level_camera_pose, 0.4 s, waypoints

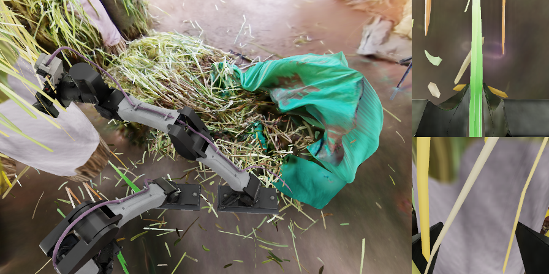R -501 515 424, -99 -12 6, 6 1 100, 87. L -367 940 41, -36 74 57, 81 -5 58, 14. Camera 959, 0 88 48, 100 0 0
R375629356401488506506501600087 L408735260464574557581495558014

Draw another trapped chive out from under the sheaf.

R372628349401487499499501600087 L408734257463574556582498557013
